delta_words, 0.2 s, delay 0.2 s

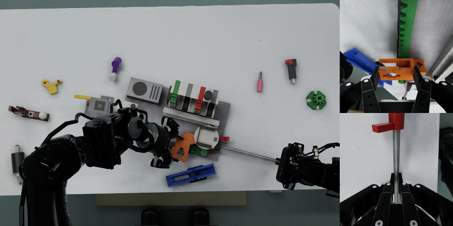R 320 1200 107, -21 95 23, -25 18 -95, 10. L 21 1185 143, 49 87 -11, 24 -1 97, 62. Camera 1243, 0 98 21, 100 0 0

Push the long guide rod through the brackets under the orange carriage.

R left 10 away 4 ccw 1 close 10 L right 0 close 40
